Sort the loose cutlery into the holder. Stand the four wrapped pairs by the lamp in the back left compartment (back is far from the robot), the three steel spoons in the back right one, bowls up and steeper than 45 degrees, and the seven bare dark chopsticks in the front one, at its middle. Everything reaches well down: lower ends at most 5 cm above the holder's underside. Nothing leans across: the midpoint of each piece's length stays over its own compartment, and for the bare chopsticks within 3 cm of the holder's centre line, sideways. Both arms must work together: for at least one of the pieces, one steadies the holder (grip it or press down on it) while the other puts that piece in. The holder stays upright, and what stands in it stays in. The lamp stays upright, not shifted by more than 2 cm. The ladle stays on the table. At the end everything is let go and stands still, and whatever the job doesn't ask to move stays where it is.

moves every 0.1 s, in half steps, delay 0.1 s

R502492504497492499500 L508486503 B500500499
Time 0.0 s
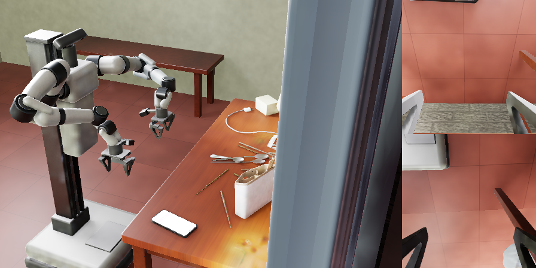C529 R418780680503600497591496459089e345693655 L458782766501600500539500592089e424724844

R504482509495484498500 L520466504498500495500
R511462515492468497500 L538428511495500489500e511410510
R516444521487454495500 L553398516493502485500e512380512
R518434525484446494500e489436525 L567372522496502482500
R518430525482444495500e486432528 L570368523494502483500
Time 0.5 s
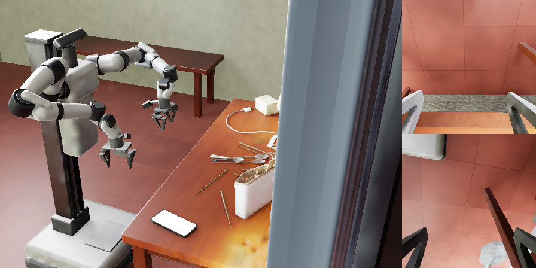C529 R419773684505600492598493484090e343688656 L464769768506600497540501592089e426711846

R526422514481444491500 L567374522493502484500
R525424517481442491500 L559382519493502484500
R516432521482444495500 L541414512495500489500e494452496
R516430526482442495500e479456527 L528438505496500491500
R520428524481442491500e480454529 L513466499
